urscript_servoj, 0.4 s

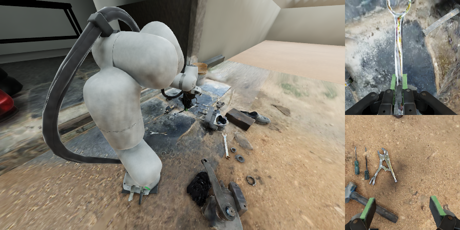R joints -9 -58 -30 -150 -12 121 -27, 302 -493 403, 46 0 -89, 1 -100 0, 90. L joints 46 4 14 -128 -1 131 31, 266 715 186, -1 -2 -100, 52 -85 1, 13. Camera 151 81 714, 0 73 -69, 100 0 0
servoj([-0.1622, -1.0070, -0.5186, -2.6239, -0.2152, 2.1035, -0.4657]) # right
rq_move(1) # right
servoj([0.7988, 0.0690, 0.2429, -2.2317, -0.0177, 2.2784, 0.5427]) # left
rq_move(220) # left

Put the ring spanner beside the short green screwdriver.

servoj([0.7201, -0.0667, 0.1692, -2.3806, 0.0157, 2.3201, 0.4087]) # left
rq_move(255) # left
